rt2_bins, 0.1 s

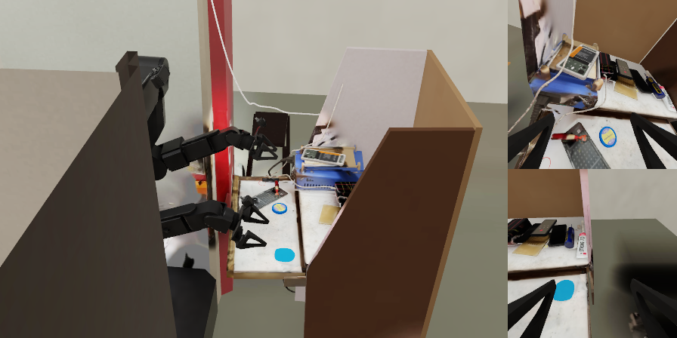R 438 -227 185, 93 1 -37, 0 -100 -2, 99. L 438 221 187, 93 -3 -37, 8 -95 28, 99. Camera 533 -1490 1285, -8 82 -56, 100 10 0

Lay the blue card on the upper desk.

0 130 131 124 127 133 130 2 128 128 128 128 128 128 3
